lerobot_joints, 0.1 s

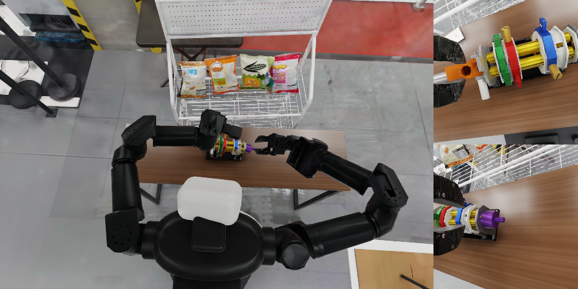R joints 66 -108 -54 -126 137 -27 -28, 428 -179 189, 25 48 -84, -96 4 -26, 28. L joints -89 16 -101 -98 0 72 -81, 450 51 156, 0 16 -99, -97 25 4, 23. Camera 4 -26 1327, 35 2 -94, 5 -100 -1
{"right_j1.pos": 66.4, "right_j2.pos": -108.4, "right_j3.pos": -54.4, "right_j4.pos": -125.7, "right_j5.pos": 136.9, "right_j6.pos": -26.8, "right_j7.pos": -27.9, "right_grip.pos": 28, "left_j1.pos": -89.3, "left_j2.pos": 15.7, "left_j3.pos": -101.4, "left_j4.pos": -98.2, "left_j5.pos": -0.1, "left_j6.pos": 72.4, "left_j7.pos": -80.6, "left_grip.pos": 24}

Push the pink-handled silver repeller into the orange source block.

{"right_j1.pos": 66.4, "right_j2.pos": -108.4, "right_j3.pos": -54.4, "right_j4.pos": -125.7, "right_j5.pos": 136.9, "right_j6.pos": -26.8, "right_j7.pos": -27.9, "right_grip.pos": 29, "left_j1.pos": -92.3, "left_j2.pos": 16.3, "left_j3.pos": -100.9, "left_j4.pos": -99.8, "left_j5.pos": 0.5, "left_j6.pos": 72.9, "left_j7.pos": -83.1, "left_grip.pos": 21}
